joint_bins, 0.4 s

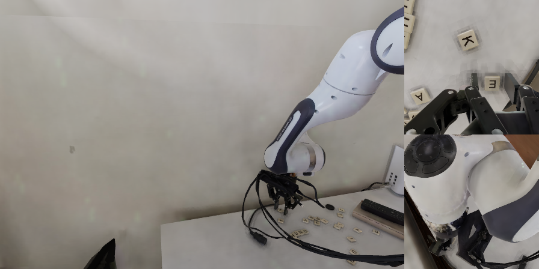R joints 9 56 -10 -101 21 156 56, 620 -16 13, 0 0 -100, 94 33 0, 38. Camera 113 523 545, 89 -34 -30, -36 -93 0

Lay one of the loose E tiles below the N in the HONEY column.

128 127 128 127 128 128 128 0
